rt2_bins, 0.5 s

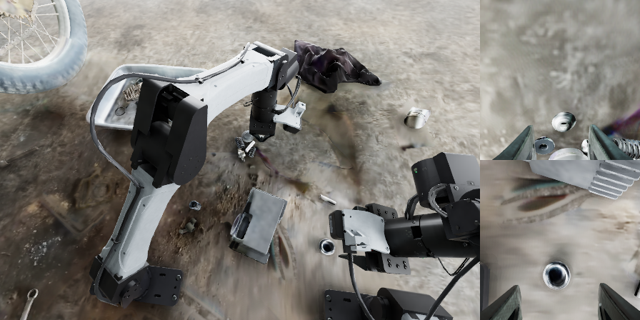R 123 -172 110, 0 50 -87, 100 3 2, 54. L 413 2 28, 1 -1 -100, -100 1 -1, 39. Camera 52 -2 562, 44 10 -89, 11 -99 -5

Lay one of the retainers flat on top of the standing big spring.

0 128 128 128 128 128 128 115 128 128 121 128 128 128 152
